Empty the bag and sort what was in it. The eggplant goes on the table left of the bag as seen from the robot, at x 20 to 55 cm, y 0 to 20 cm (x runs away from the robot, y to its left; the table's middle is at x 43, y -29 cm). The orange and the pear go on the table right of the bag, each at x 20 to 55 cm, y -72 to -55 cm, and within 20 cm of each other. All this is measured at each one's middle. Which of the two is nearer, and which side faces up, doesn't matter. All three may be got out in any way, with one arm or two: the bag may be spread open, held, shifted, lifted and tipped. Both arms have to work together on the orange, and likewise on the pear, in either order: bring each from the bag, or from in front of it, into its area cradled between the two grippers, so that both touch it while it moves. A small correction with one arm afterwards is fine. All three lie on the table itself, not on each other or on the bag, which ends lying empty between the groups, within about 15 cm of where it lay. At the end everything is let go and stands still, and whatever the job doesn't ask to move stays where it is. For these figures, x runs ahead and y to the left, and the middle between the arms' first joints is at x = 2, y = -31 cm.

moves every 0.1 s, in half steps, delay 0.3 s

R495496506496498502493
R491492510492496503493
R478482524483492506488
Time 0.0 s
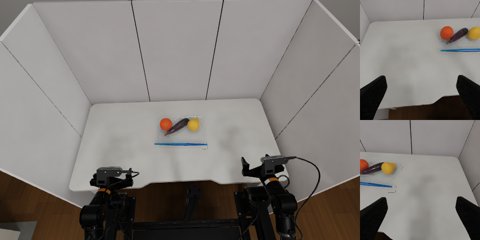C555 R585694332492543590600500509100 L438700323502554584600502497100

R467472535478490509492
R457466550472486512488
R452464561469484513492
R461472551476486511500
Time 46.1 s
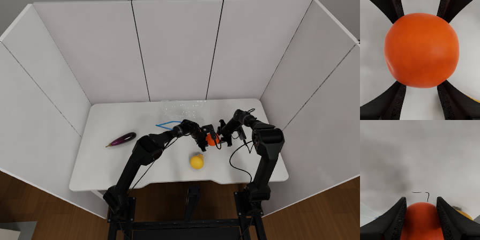C555 R563746385469595499513503401043 L543749381547587514517506402044

R561494472493486499500 L605486477501490484500
R554504474493486499500 L598496479501490484500
R551516474493486499500 L594508481501490484500
R534532477492488500500 L574524484501492487500
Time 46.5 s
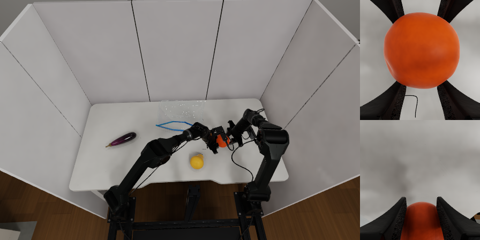C555 R578746383473596496519501402043 L558750378549586515523504403044

R518546478492490503500 L555534488502496489500
R502546483493494505500 L534534493504498490500
R501542487496496504500 L524528495505500491500
R500530489496498504507 L517518496505500491506
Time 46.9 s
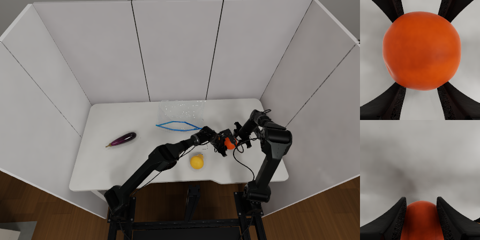C555 R587749382476597493524499403043 L568755375550585516528502404044

R500522489496500504507 L511512494505500491506
R502514489496500504508 L507506493504502493508
R507508493497500503505 L502502491503502494505
R510502495 L502494491503502494500
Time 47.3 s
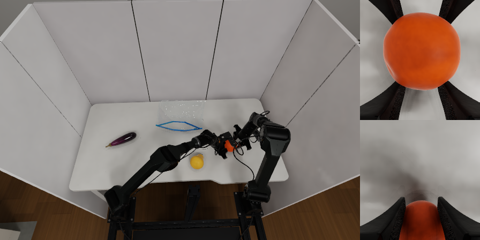C555 R588755382476597492526498404048 L570760375551584517529502404047

R511498497 L501492493503502494500
R513488498 L497484494503502494500
R515480498 L493478493
R515462498504500504500 L488462495
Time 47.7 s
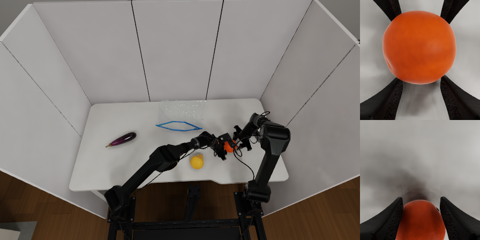C555 R589756381476597491526498404054 L569761374552584517529502404053

R520446499510498504500 L487448496
R518432501516498504500 L487438499
R517428499517498502500 L489436498
R510440498514500502500 L488450495
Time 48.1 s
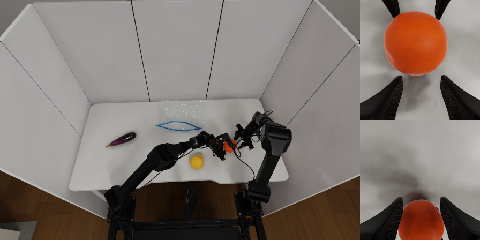C555 R592753382475597493525499403054 L567757373553583517528502404053

R505454494510500504500 L490466493
R500474492506500505500 L491488495
R497486489 L493500496
R494494489 L494506497
